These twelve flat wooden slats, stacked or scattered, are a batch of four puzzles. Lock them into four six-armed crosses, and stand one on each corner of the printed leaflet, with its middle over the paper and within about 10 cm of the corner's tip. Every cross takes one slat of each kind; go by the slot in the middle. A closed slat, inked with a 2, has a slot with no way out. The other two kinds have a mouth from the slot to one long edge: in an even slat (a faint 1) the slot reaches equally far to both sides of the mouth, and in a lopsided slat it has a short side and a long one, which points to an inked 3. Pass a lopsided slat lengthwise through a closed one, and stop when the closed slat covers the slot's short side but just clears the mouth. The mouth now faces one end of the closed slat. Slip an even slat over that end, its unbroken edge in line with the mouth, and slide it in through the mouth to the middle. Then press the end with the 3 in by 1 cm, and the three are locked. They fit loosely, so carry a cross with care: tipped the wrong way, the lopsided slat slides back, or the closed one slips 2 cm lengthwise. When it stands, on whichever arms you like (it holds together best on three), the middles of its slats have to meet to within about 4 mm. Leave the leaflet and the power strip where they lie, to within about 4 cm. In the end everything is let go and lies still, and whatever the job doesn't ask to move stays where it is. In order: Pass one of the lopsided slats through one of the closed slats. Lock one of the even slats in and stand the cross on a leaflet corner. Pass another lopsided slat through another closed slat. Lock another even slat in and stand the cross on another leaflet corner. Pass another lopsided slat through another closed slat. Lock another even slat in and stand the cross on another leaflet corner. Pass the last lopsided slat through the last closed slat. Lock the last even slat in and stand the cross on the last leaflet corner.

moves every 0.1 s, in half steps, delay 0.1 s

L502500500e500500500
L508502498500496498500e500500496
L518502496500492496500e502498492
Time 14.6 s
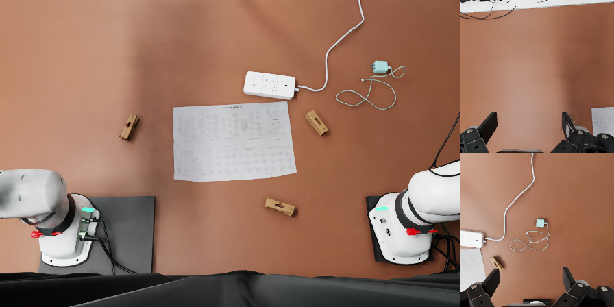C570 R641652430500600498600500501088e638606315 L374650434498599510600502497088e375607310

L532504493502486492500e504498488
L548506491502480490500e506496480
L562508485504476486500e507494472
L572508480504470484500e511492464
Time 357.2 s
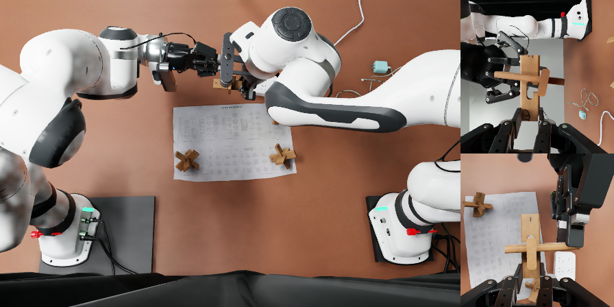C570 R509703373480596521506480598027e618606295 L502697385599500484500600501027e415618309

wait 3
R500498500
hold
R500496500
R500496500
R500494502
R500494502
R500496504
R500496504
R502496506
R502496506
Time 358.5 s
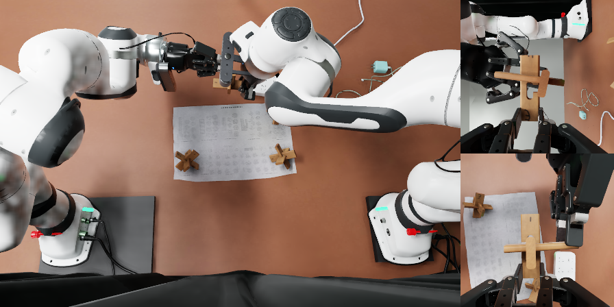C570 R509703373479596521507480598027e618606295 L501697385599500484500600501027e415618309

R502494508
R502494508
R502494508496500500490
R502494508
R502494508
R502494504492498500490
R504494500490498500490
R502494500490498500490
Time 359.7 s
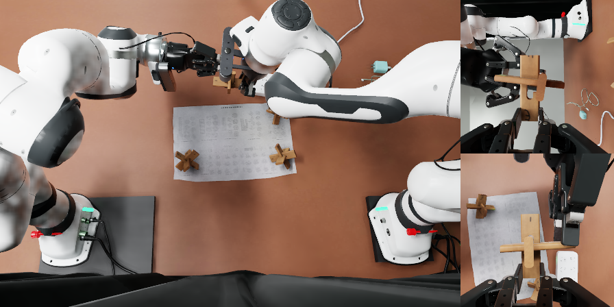C570 R509702373480596517507484598027e619606298 L501696385599500484500600501027e414617309

R500496500
R502496500
R502496500
hold
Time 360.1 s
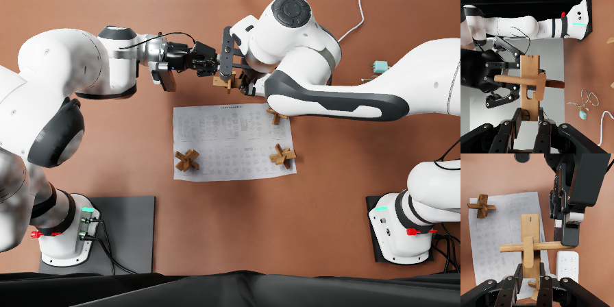C570 R509702373480597516507485599027e619606299 L501696385599500484500600501027e414617309

hold
hold
hold
hold
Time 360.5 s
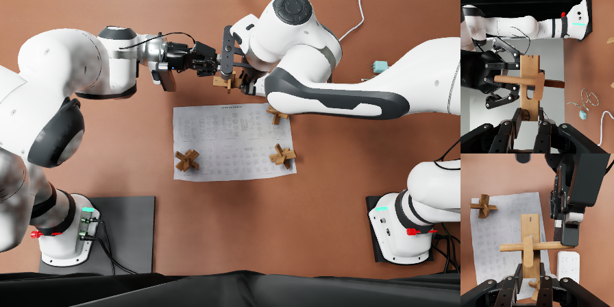C570 R509702373479597515506486599027e619606299 L501697385599500484500600501027e414617309

hold
R500498494496500500490
R500496488490498500490
R500494488484498500490
R498494490478498503490
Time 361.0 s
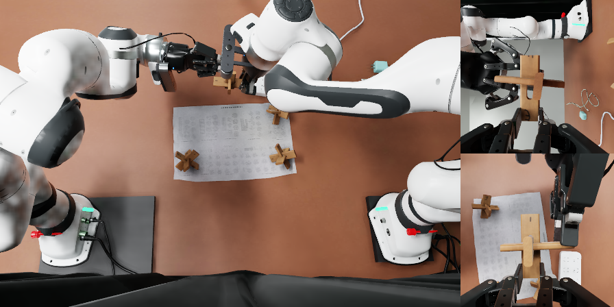C570 R510701373479597513506488599027e619606299 L502697385599500483500600501027e415617308

R498494494480498502490 L498500504
R496494498480498502490 L498500506
R496494500486498500490 L498500506
R496492502488498500490 L498500506
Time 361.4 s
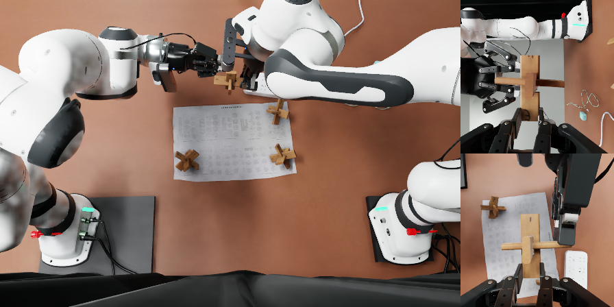C570 R510699373479598505506496600027e619606301 L502697385599500483500600501027e415617308

R498492502494498500490 L498500504
R500490502 L498500504
R502490500500500496490 L498500504
R500488498500500492490 L498502504
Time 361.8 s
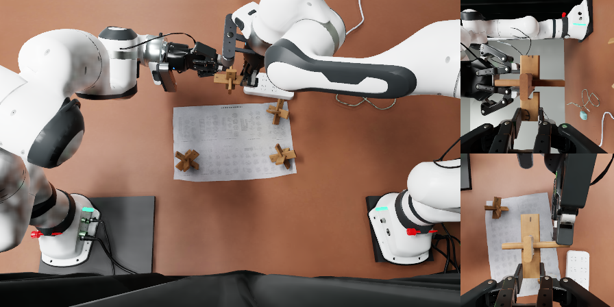C570 R510698373479598502506499600027e620606303 L502696385599500483501600501027e414617308

R498488498500500492490 L498504504
R496492500 L498506504
R494496500 L496510504
R494500500 L496512504
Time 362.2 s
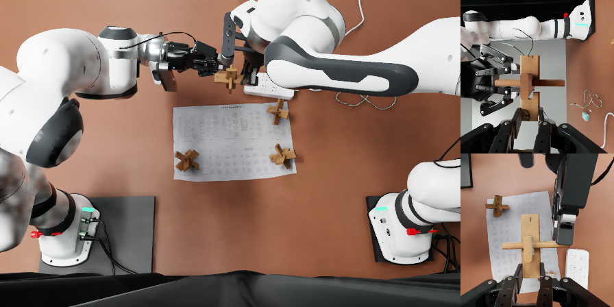C570 R510696373481598502505499600027e620606304 L502695385599498483502600501027e414617308

R494500502 L496512504
R494500502 L496512504
R494500504 L498512504
R496500508 L498512502
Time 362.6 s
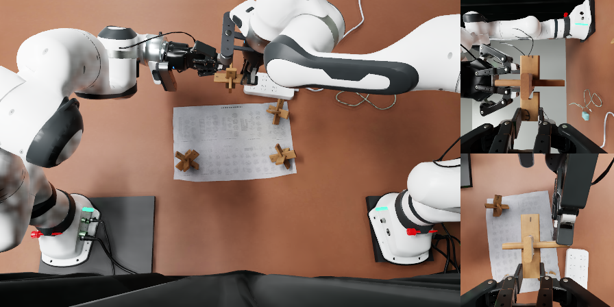C570 R510696373482598502505499600027e620606306 L502695385599499483502600501027e414617309

R496502510 L498510502
R496502514 L500508500
R498502516 L500506500
R498502520 L502504498
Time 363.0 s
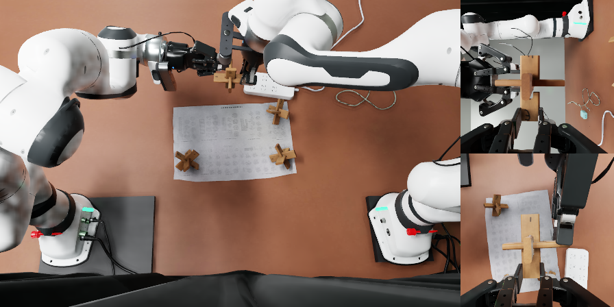C570 R510697374482598502505499600027e621607309 L501696386599500484501600501027e414617309

R498500518 L502502496
R500500518 L504500494
R500498514 L504498494
R500496510 L504498494
